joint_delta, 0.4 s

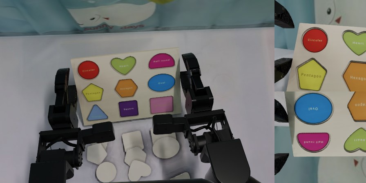R joints 22 -31 41 -118 68 45 8, 363 -166 144, 87 4 -49, 49 -6 87, 66. L joints 18 34 -43 -118 -65 45 -7, 369 158 142, 87 -8 -49, -49 -4 -87, 66. Camera 165 -3 1094, 15 -2 -99, -14 -99 0

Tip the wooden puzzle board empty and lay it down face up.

R373526499526476520757500 L346482490545543476245500
